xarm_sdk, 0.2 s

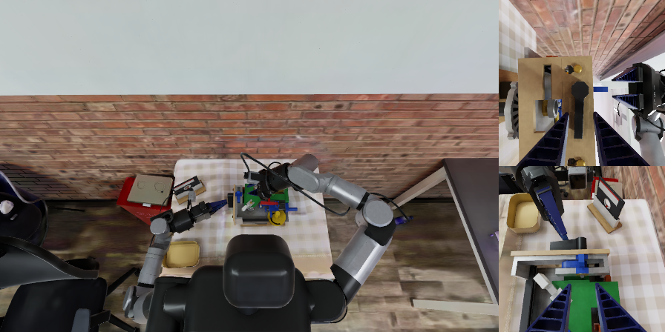R 409 -4 305, 2 70 -71, 100 0 2, 29. L 378 101 237, 47 -88 -1, -1 -2 100, 29. Camera 25 -4 1296, 45 0 -89, -1 -100 0
right.set_servo_cartesian([408.9, -4.4, 305.1, 178.0, -44.6, 91.4])
right.set_gripper_position(238)
left.set_servo_cartesian([378.5, 100.6, 237.4, 90.7, -1.0, 28.3])
left.set_gripper_position(241)

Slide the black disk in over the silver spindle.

right.set_servo_cartesian([407.2, -14.4, 307.5, 178.5, -44.6, 91.0])
right.set_gripper_position(248)
left.set_servo_cartesian([378.1, 107.5, 236.7, 91.4, -1.3, 27.6])
left.set_gripper_position(244)
